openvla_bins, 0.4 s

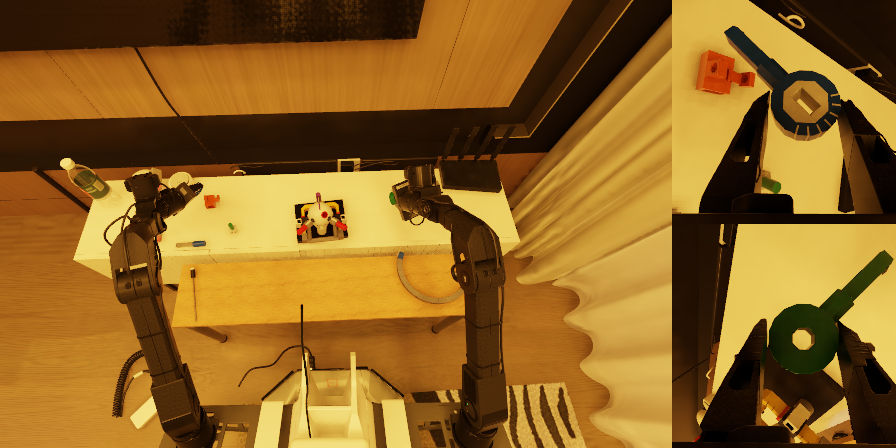R 181 -78 1002, -23 -17 96, 34 91 24, 40. L -418 -100 987, 30 -43 85, 73 -47 -50, 40. Camera 982, 0 -45 -89

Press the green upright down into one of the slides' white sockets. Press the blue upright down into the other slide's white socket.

89 126 109 129 91 132 0 173 120 120 114 147 102 0
